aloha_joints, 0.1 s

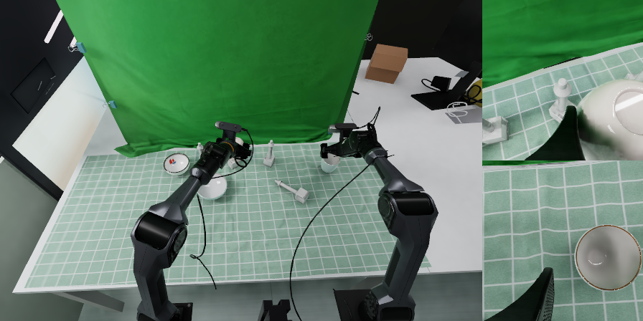R joints -1 118 -100 1 47 -1, 527 -308 135, 49 0 -87, -2 -100 -1, 99. L joints -24 109 -94 10 29 -13, 511 87 214, 73 -24 -64, -32 -95 0, 67. Camera -84 70 855, 64 0 -77, -3 -100 -2
[-0.424, 1.895, -1.643, 0.173, 0.498, -0.222, 0.67, -0.026, 2.054, -1.738, 0.012, 0.824, -0.018, 1.00]

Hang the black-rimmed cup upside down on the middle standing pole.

[-0.424, 1.895, -1.643, 0.173, 0.498, -0.222, 0.62, -0.033, 2.069, -1.751, 0.000, 0.847, -0.013, 1.00]
